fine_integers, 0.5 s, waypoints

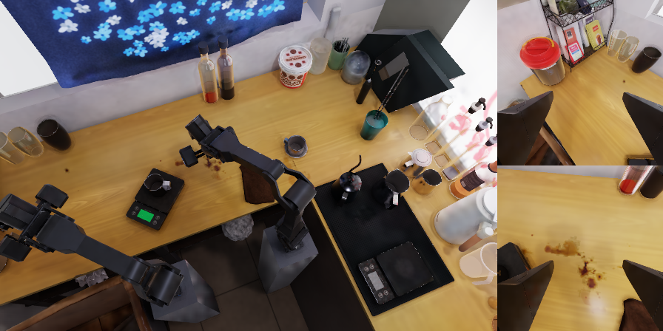R 375 -45 133, 56 10 -83, 16 -99 -2, 86. L 248 461 291, 55 56 -62, 71 -70 -1, 86. Camera -195 17 1143, 40 -15 -90, -36 -93 0
37507,-4524,13273,-29320,-2250,-9045,8568,24801,46066,29109,-23648,-9787,-11360,8600

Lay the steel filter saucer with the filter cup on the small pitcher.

33782,-23500,10152,-30746,2770,-8575,8562,24806,46071,29130,-23643,-9794,-11366,8600
